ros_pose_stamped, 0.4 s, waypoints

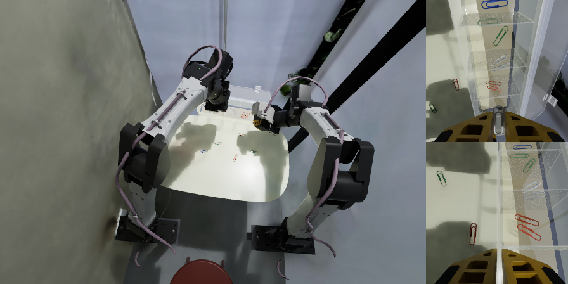R 401 -128 86, 21 70 -69, 98 -14 16, 2. L 433 0 153, 29 -29 -91, 94 -12 33, 7. Camera 8 16 817, 38 2 -92, 7 -100 1
right_pose: {position: {x: 0.4012, y: -0.1279, z: 0.0855}, orientation: {x: -0.673, y: -0.625, z: -0.342, w: 0.199}}
right_gripper: {position: 0.0023}
left_pose: {position: {x: 0.4329, y: -0.0004, z: 0.1529}, orientation: {x: 0.748, y: 0.630, z: 0.018, w: 0.207}}
left_gripper: {position: 0.0070}

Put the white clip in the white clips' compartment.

right_pose: {position: {x: 0.4033, y: -0.1337, z: 0.0933}, orientation: {x: -0.671, y: -0.623, z: -0.353, w: 0.194}}
right_gripper: {position: 0.0000}
left_pose: {position: {x: 0.4520, y: -0.0237, z: 0.1575}, orientation: {x: 0.752, y: 0.613, z: 0.020, w: 0.243}}
left_gripper: {position: 0.0019}
